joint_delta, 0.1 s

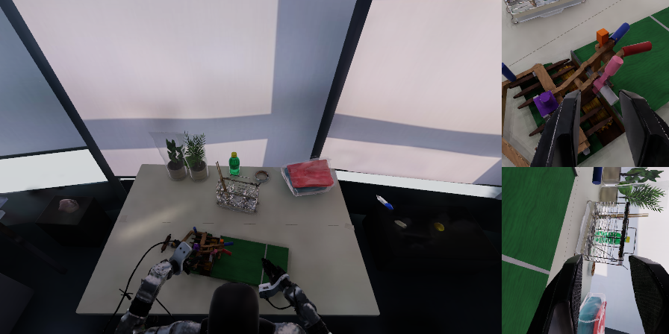R joints 11 -49 6 -40 -42 -8 22, 262 -91 143, 75 61 -24, 20 14 97, 34. L joints -3 68 19 -29 -61 54 -28, 284 170 157, 65 -57 -51, -66 -75 1, 29. Camera -104 -17 1073, 69 -1 -73, 2 -100 3

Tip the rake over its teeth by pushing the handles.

R500500500500500500500501 L562537567579554440377501
